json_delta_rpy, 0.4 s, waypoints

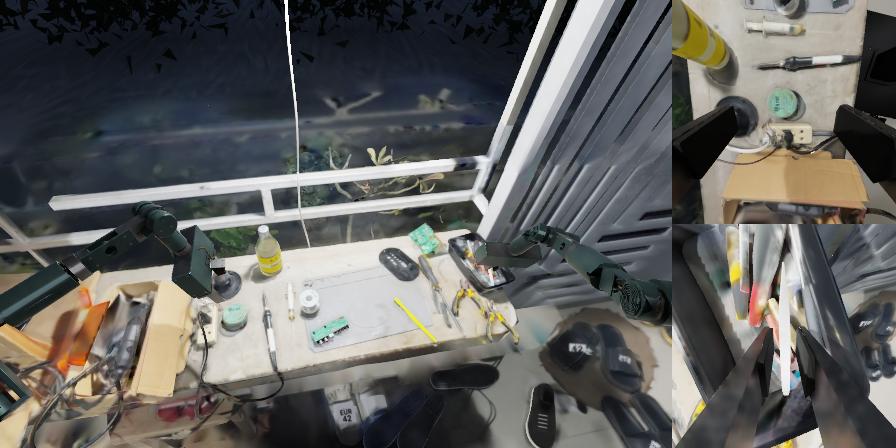R 742 -501 59, 34 -3 -94, -8 -100 0, 18. L 587 308 185, 5 -25 -97, -98 -21 0, 80. Base. Camera 107 1 893, 71 0 -71, 0 -100 0

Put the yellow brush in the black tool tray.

{"right": {"position": {"x": -1.8, "y": 7.5, "z": 23.9}, "rotation": {"roll": 0.9, "pitch": -0.4, "yaw": -0.4}, "grip": 0.25}, "left": {"position": {"x": 0.3, "y": 0.2, "z": 5.7}, "rotation": {"roll": -0.2, "pitch": 0.0, "yaw": 0.3}, "grip": 0.99}, "base": {"forward": 0.0, "left": 0.0, "turn_left": 0.1}}
